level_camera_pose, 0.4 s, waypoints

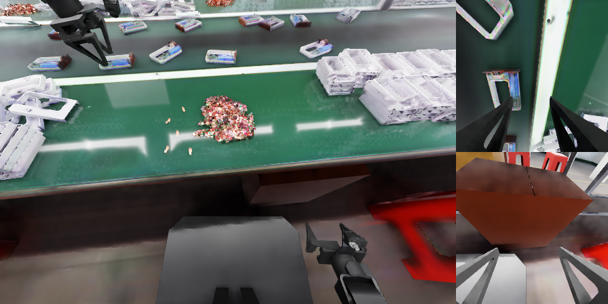R 309 520 24, 10 51 86, 99 -15 -2, 99. L -342 214 436, 9 100 2, 19 0 -98, 60. Base. Camera 265, 0 87 50, 100 0 0
R577630256510551586599485498099 L414554359509600502519500402060 B500500500

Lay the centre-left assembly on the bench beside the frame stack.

R577630256510550586599485498099 L415554359509600502518500402062 B517510500
